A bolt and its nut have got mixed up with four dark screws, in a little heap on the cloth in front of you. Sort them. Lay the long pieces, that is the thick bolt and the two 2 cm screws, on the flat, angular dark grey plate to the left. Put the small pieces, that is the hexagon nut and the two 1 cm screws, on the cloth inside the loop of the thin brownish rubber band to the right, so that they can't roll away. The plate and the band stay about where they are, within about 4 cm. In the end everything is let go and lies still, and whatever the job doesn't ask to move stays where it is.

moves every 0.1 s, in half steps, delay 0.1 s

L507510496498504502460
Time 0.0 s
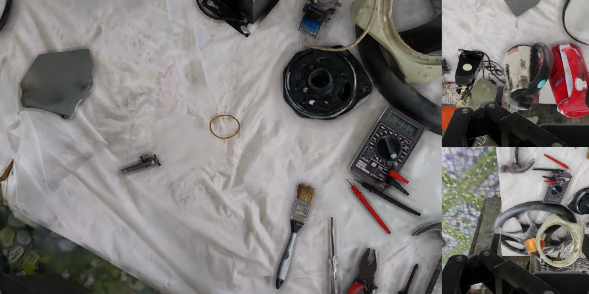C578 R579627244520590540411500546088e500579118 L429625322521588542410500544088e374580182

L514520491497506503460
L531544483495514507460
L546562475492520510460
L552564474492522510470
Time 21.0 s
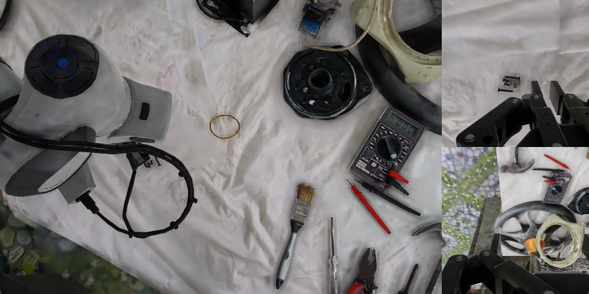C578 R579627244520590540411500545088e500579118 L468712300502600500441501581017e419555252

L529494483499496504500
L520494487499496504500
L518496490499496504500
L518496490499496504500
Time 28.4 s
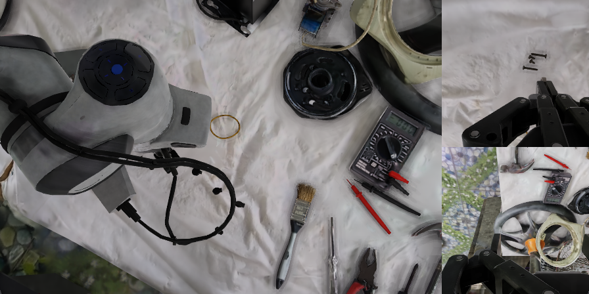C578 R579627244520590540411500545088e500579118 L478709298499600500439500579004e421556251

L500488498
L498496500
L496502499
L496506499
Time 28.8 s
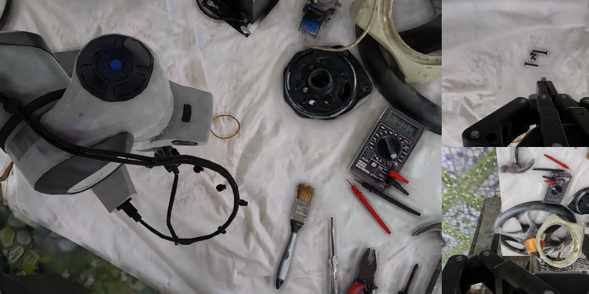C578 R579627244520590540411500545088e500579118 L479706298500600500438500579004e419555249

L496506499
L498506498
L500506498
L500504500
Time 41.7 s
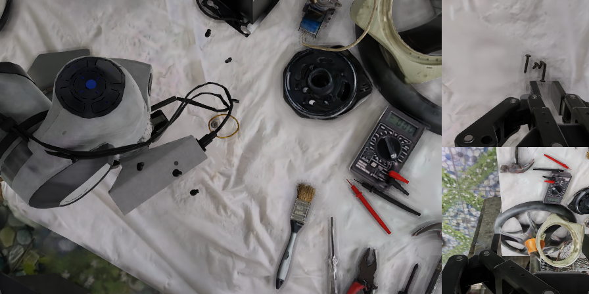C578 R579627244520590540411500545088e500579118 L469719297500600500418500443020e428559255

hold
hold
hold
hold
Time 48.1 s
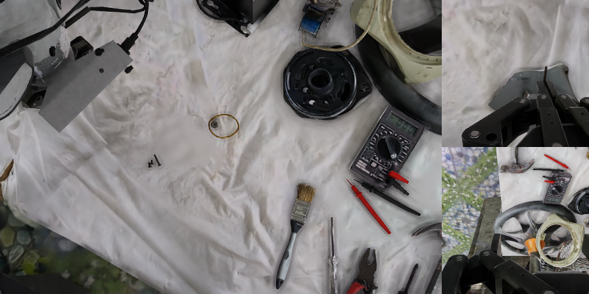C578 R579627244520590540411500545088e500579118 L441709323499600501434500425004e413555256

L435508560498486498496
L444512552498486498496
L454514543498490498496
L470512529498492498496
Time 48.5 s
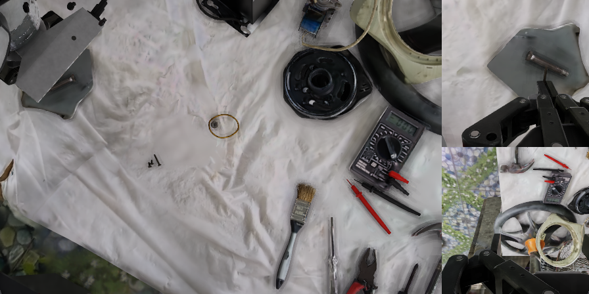C578 R579627244520590540411500545088e500579118 L432710332499600501440500420004e414557260

L482518518
L490524510
L493528506
L495526505
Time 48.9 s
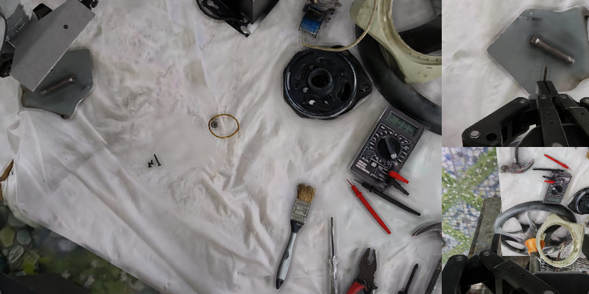C578 R579627244520590540411500545088e500579118 L429712334498600500443499418004e416558263

L499526504
L501524504
L503518503
L502518502
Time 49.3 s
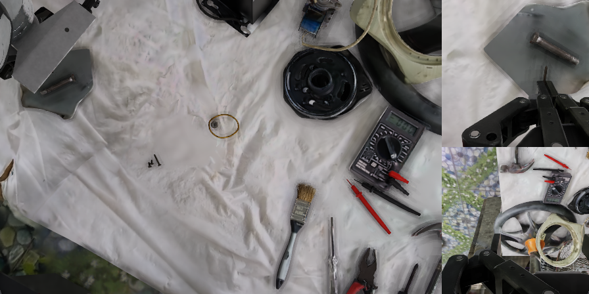C578 R579627244520590540411500545088e500579118 L429716334498600500442499418004e419560266

L502516502
L502512502
L500508502
L500504502
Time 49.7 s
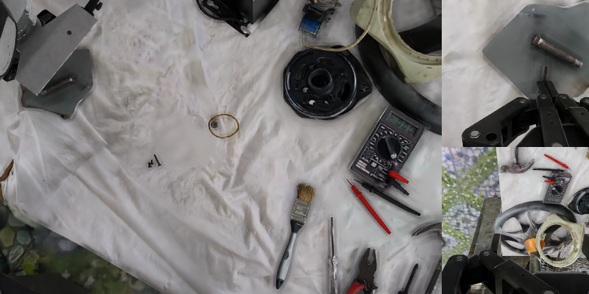C578 R579627244520590540411500545088e500579118 L429717334498600500442499418004e420561268

hold
hold
hold
hold
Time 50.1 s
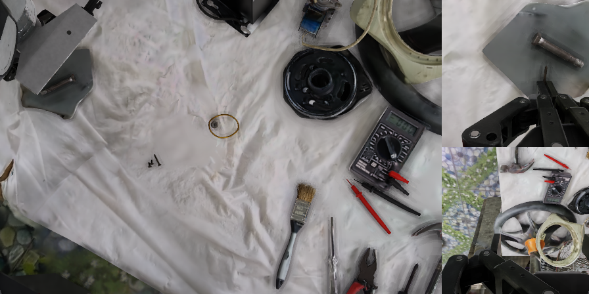C578 R579627244520590540411500545088e500579118 L429718335499600500442499418004e420561268

hold
hold
L502500500500500498514
L502500500500500498509
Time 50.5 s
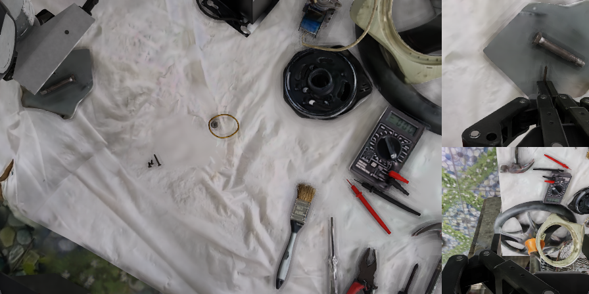C578 R579627244520590540411500545088e500579118 L429718335500600500442500419004e420561268

L502498500500500500509
hold
L500486500
L500476500
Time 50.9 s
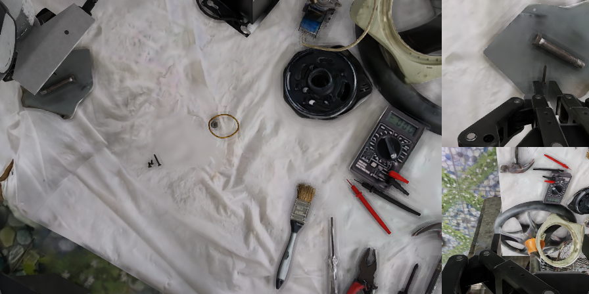C578 R579627244520590540411500545088e500579118 L429718335500600500442500419013e420561268

L519460483500502500516
L539444465498502500516
L561446441498500500514
L575456422
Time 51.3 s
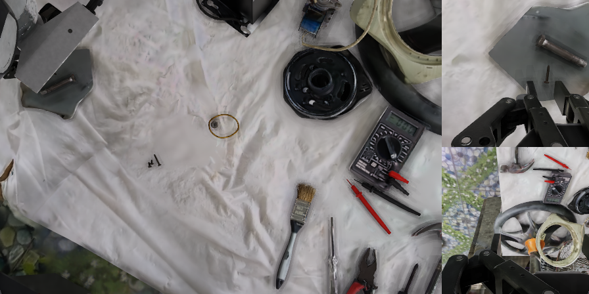C578 R579627244520590540411500545088e500579118 L432716335499600501440500420028e419560266

L573468412
L569478407
L568482409498500498500
L567482413
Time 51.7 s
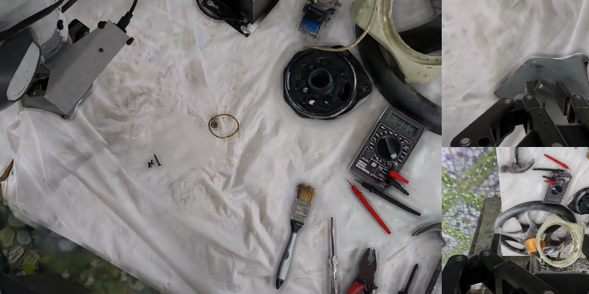C578 R579627244520590540411500545088e500579118 L444713324499600500440500420029e419558260

L569482417
L570480419
L568482421
L568482421
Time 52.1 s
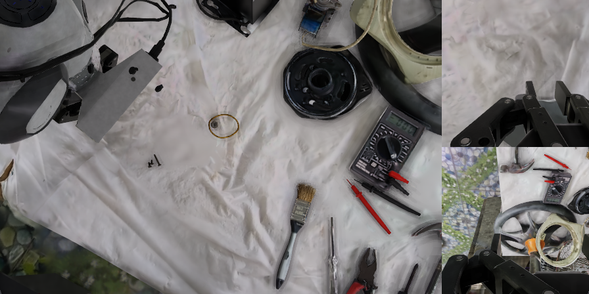C578 R579627244520590540411500545088e500579118 L456713314499600499439499421029e420557257

L566482422502500498500
L563482424
L542482441
L534482449
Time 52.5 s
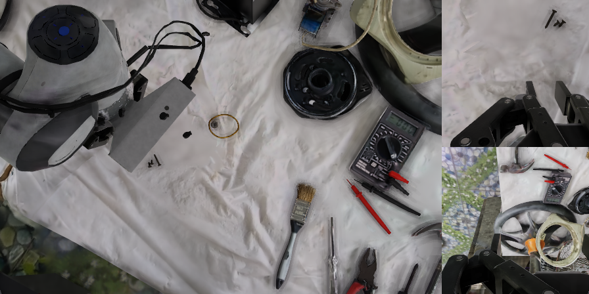C578 R579627244520590540411500545088e500579118 L466713305500600499438499422029e422557254

L527482457
L525482457
L524482460
L521482465
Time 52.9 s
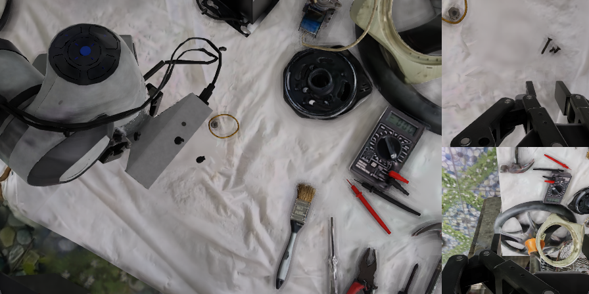C578 R579627244520590540411500545088e500579118 L471713301500600499438499422028e423557253

L518482469
L511482475
L509482477
L509482477
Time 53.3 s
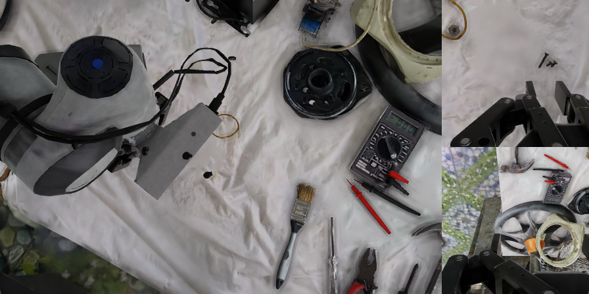C578 R579627244520590540411500545088e500579118 L473713298500600499438499422028e424557252

L513482477
L513482477
L510482479
L507482484
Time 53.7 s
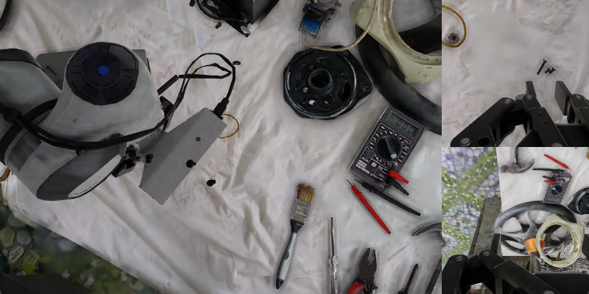C578 R579627244520590540411500545088e500579118 L475713297500600499438499422028e424557252

L503482487
L502482489
L502482489
L502482489
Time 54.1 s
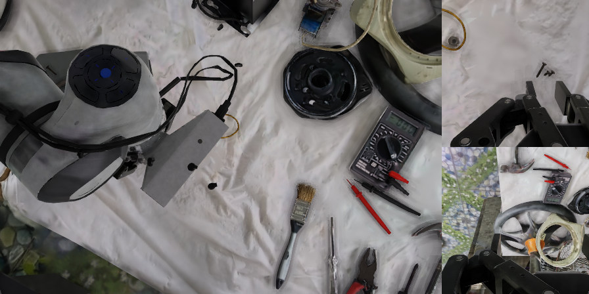C578 R579627244520590540411500545088e500579118 L475713296500600499438499421028e424557252

L500484490
L494488491
L490492492
L488496494
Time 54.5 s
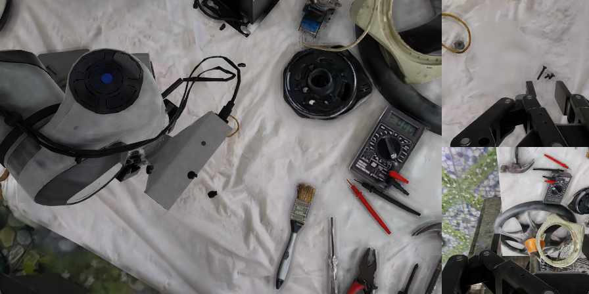C578 R579627244520590540411500545088e500579118 L476711295501600501439501421028e422556251

L491500498
L494502501
hold
hold
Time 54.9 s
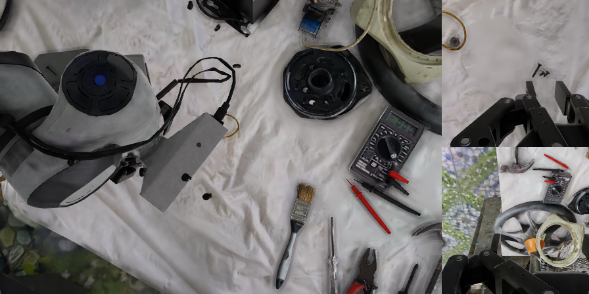C578 R579627244520590540411500545088e500579118 L475711295501600500439501421028e421555250

hold
hold
L503502503
L503500503
L503500503
L503500503
L503502503
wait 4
L503506497500506502500
L509510494500508502500
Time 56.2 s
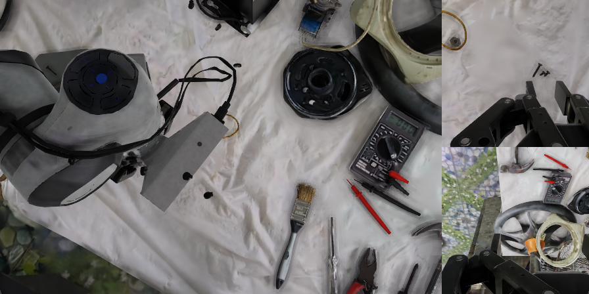C578 R579627244520590540411500545088e500579118 L475711295500600500439500421028e421556250

L517518486500516500500
L524526480498520500500
L526530480498522500500
L525536484500516500500
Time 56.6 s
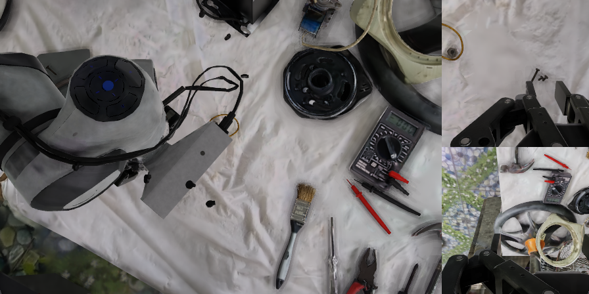C578 R579627244520590540411500545088e500579118 L476711293500600500434500425028e422556250

L521536491500510498500
L518536496500506498500
L516536497499506496500
L514534499
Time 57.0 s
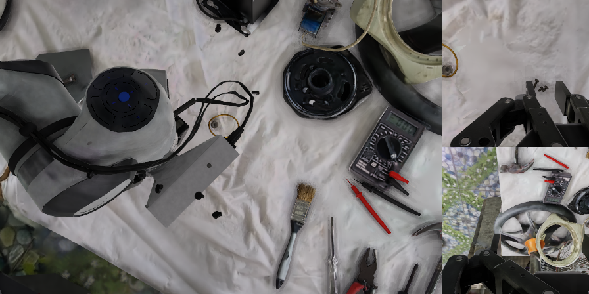C578 R579627244520590540411500545088e500579118 L478715291498600500430498429028e426557251

L512532499
L511528502
L509526502
L509520502
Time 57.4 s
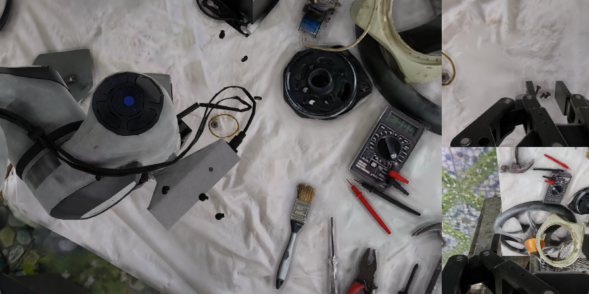C578 R579627244520590540411500545088e500579118 L478717291498600499429498430028e429558252

L509516502
L507514503
L507512505
L507512503
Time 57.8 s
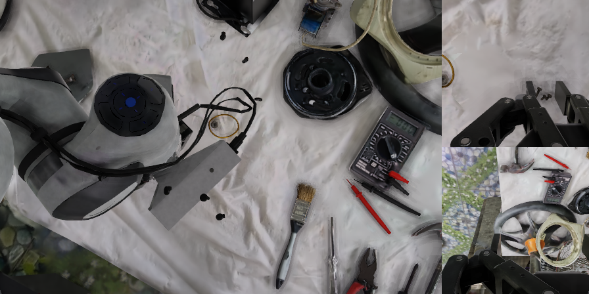C578 R579627244520590540411500545088e500579118 L479718291499600499429499430028e430559253

L505512503
L502510502
L500506502
hold
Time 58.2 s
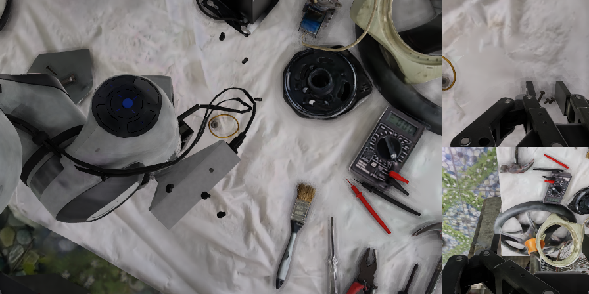C578 R579627244520590540411500545088e500579118 L479720291500600499429500430028e431560254

hold
L502496500
hold
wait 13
L500498498500500500472
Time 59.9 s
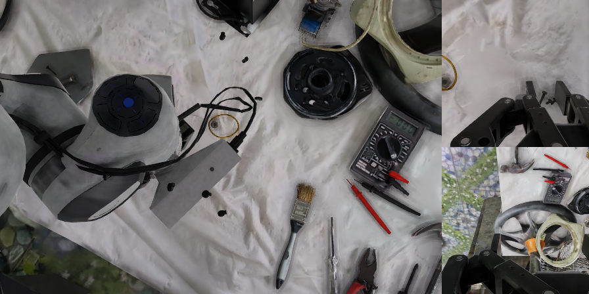C578 R579627244520590540411500545088e500579118 L480720291500600499429500430028e432560254

L500498498500500500472
L500500498500500500473
L500500498500500500489
hold
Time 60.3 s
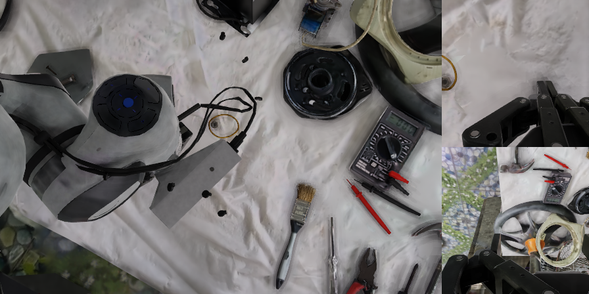C578 R579627244520590540411500545088e500579118 L480720291500600499429500430004e432560254

hold
L498492498
L498486498
L498472500
L496460499
L485448505
L476438513
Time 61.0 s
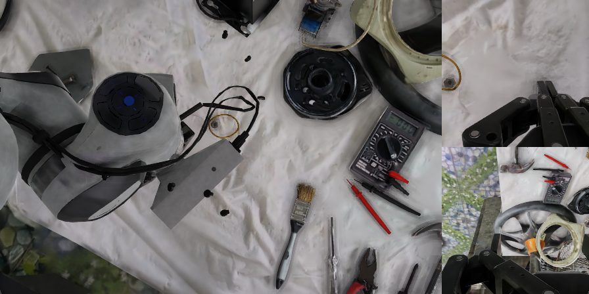C578 R579627244520590540411500545088e500579118 L481716291501600499428500430004e428558252

L469444517
L467450518
L472468512
L477482507
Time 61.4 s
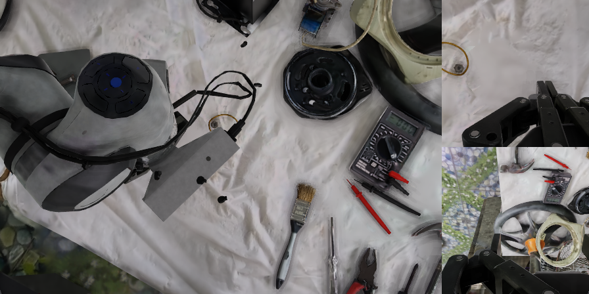C578 R579627244520590540411500545088e500579118 L479709293502600499428500430004e422556249

L481494506
L483498508
L484500510
L486498509
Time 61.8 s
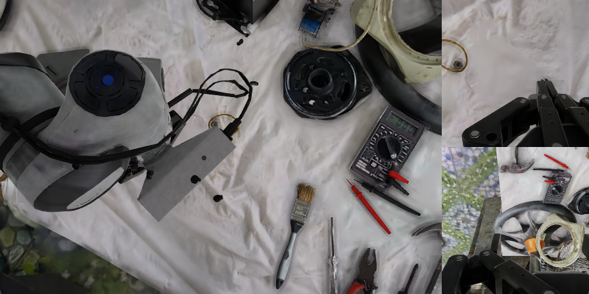C578 R579627244520590540411500546088e500579118 L478708293502600499428500431004e420555249

L488498509
L491498506
L495498503
hold
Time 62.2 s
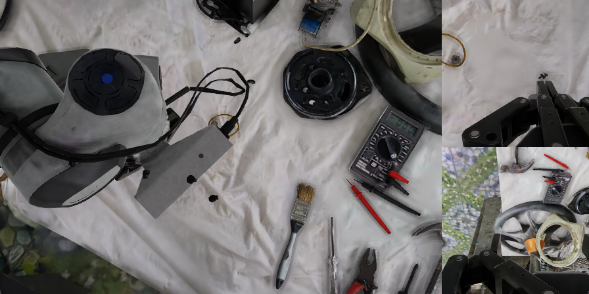C578 R579627244520590540411500546088e500579118 L476709294500600499429500430004e419555249

hold
hold
hold
hold
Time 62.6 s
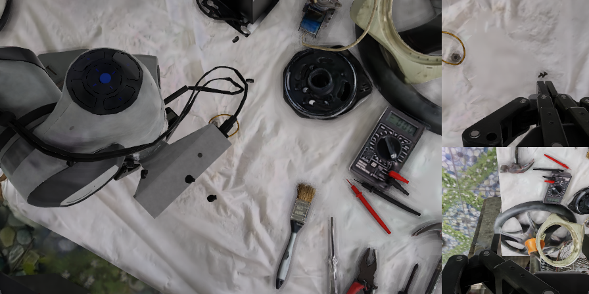C578 R579627244520590540411500546088e500579118 L476708294500600499429500430004e419555249

hold
L491500506500508500496
L482500512500518500496
L466502522500534500496
L454502531500546500496
L444500535500552500496
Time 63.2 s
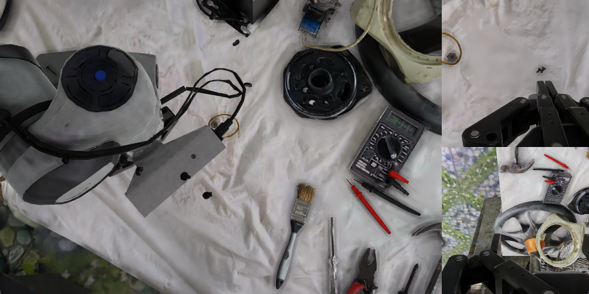C578 R579627244520590540411500546088e500579118 L473709296499600499421499438004e418555249

L443500537500554498496
L445500537502556498496
L446500535502558498496
L449500536502558498496
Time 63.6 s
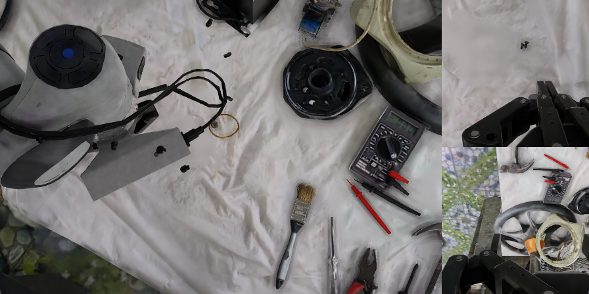C578 R579627244520590540411500546088e500579118 L463709301498600499408498461004e415554250

L451500536501558496496
L451500538501558496496
L451500540503556495496
L450500540503556495496
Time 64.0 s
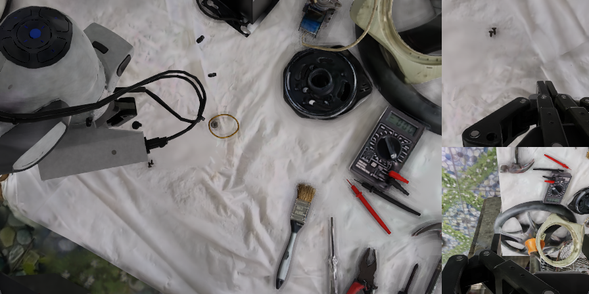C578 R579627244520590540411500546088e500579118 L455709306498600498401498488004e412554251

L450502540503556495496
L450502540503558495496
L450502542503558495496
L450502542505558497496
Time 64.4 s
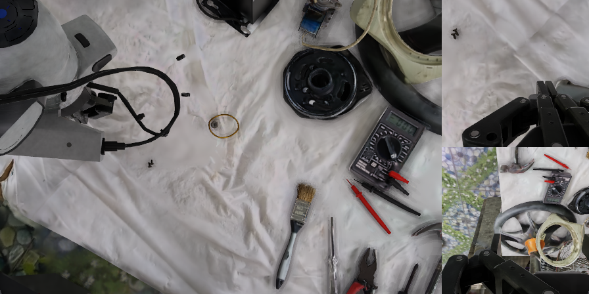C578 R579627244520590540411500546088e500579118 L447709310499600497401499515004e410554252

L450502544505556497496
L450506544505556497496
L454508541503554497496
L465510535503540497496
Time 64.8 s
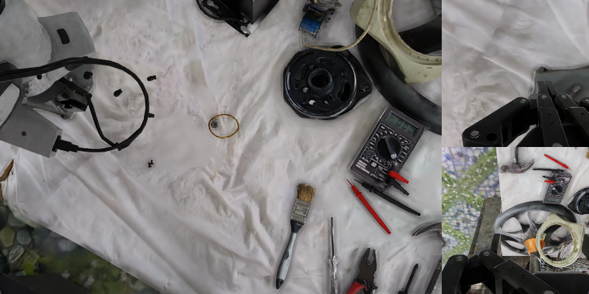C578 R579627244520590540411500546088e500579118 L439709315499600498409500541004e409554252

L477522528503528497496
L489530523503518497496
L492538520503514497496
L492540520504510501496
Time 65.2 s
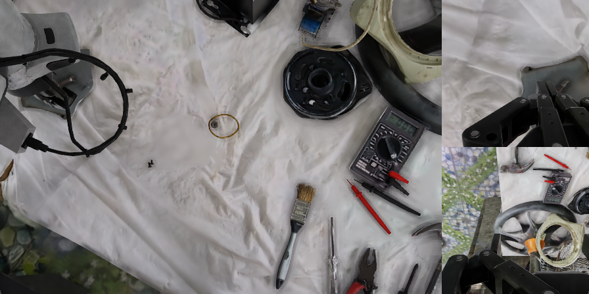C578 R579627244520590540411500546088e500579118 L437710317501600498414502550004e409554253

L492542520505508503496
L496542519505506503496
L500540518504504501496
L500540518
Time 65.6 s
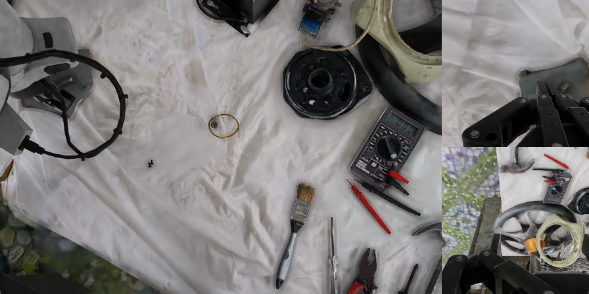C578 R579627244520590540411500546088e500579118 L436713317501600498414502551004e411555256

L496540519
L495534522503504503496
L495528522503504503496
L495524524505504503496
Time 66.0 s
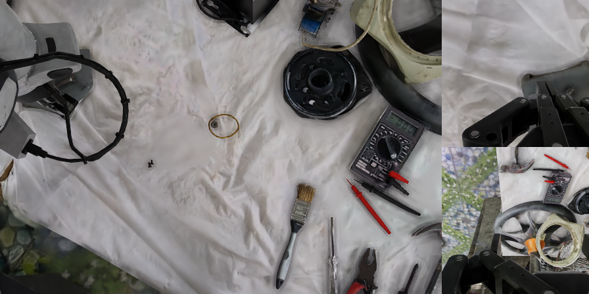C578 R579627244520590540411500546088e500579118 L436715316501600498414502552004e414556257

L497520525505504503496
L497520525505504503496
L497520525505504503496
L497522521
